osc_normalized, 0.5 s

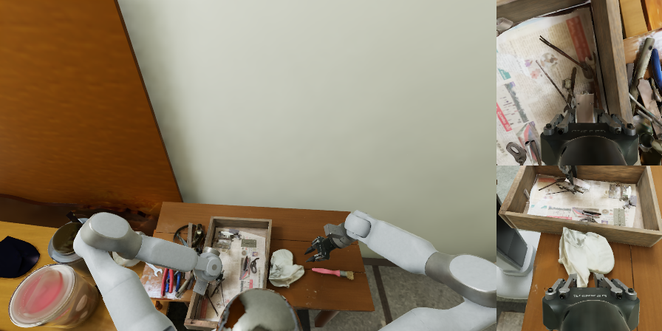R 403 -209 154, -4 48 -87, 100 8 0, 30. L 336 185 40, 19 3 -98, 29 95 9, 32. Camera -49 13 1200, 68 4 -74, 6 -100 0

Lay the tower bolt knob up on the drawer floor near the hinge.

[-0.121, 0.199, 0.104, 0.308, -0.182, -0.029, 0.01, 0.010, -0.059, 0.315, -0.129, 0.172, 0.100, 0.73]
